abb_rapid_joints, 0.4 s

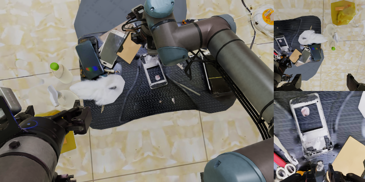R joints 101 -56 90 -123 -89 16, 621 33 43, 0 0 -100, 7 100 0, 27. L joints 73 -126 111 -102 -81 -14, 375 296 425, 47 1 -88, 0 100 1, 88. Camera 329 161 915, 12 -8 -99, -11 -99 6
T_ROB_R: MoveAbsJ [101.4,-56.3,89.7,-122.9,-89.4,16.2], vmax, fine, tool0;
T_ROB_R: g_MoveTo 27.1;
T_ROB_L: MoveAbsJ [72.9,-125.8,111.3,-102.0,-81.3,-14.4], vmax, fine, tool0;
T_ROB_L: g_MoveTo 87.6;

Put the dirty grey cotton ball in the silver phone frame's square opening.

T_ROB_R: MoveAbsJ [101.4,-54.4,91.4,-126.4,-89.5,16.2], vmax, fine, tool0;
T_ROB_R: g_MoveTo 26.4;
